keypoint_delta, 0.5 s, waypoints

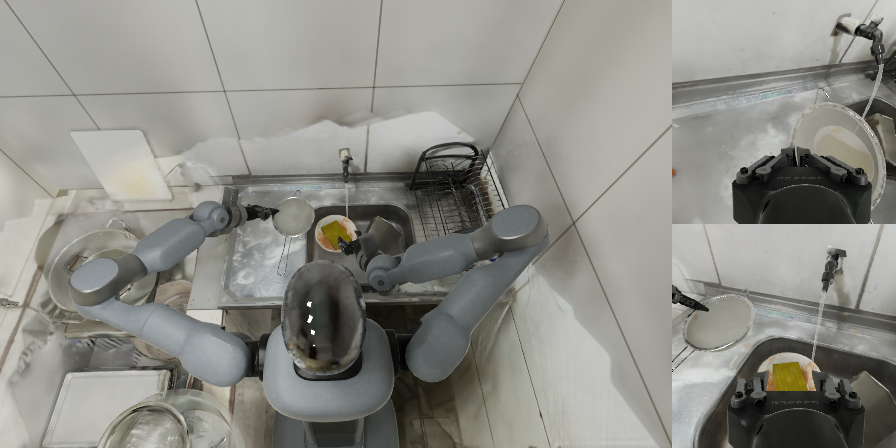R 29 1086 642, -30 58 76, 93 0 37, 57. L -225 1113 762, 53 66 54, 83 -29 -47, 8. Camera 1344, -1 85 53, 100 1 0

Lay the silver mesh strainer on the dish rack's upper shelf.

R481508491503501502495501499 L635498453423498561430494537
